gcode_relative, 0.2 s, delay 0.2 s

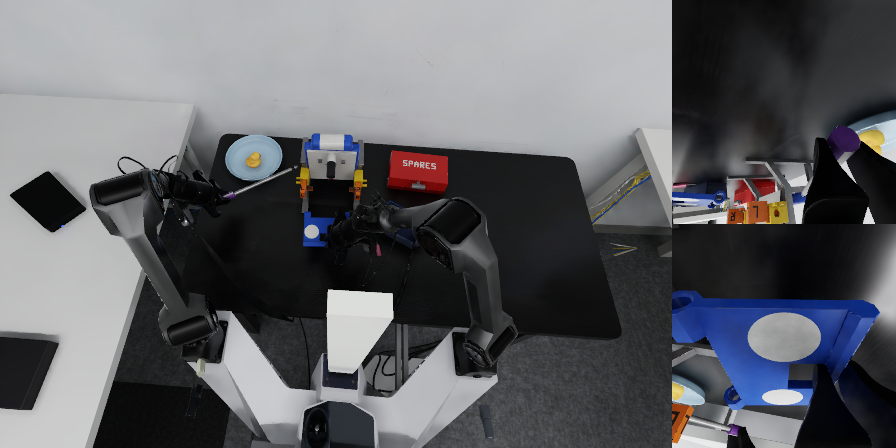R 272 37 65, 11 40 -91, -99 -4 -14, 14. L 397 348 75, 39 -42 -82, 85 50 15, 20. Camera -150 14 988, 46 1 -89, 5 -100 2

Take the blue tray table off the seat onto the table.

T1 G91 G1 X-0.2 Y0.3 Z-11.7 A0.1 B0.3 C0.0 S0.0
T2 G91 G1 X-10.3 Y-6.9 Z-12.3 A-1.3 B3.6 C5.4 S8.1
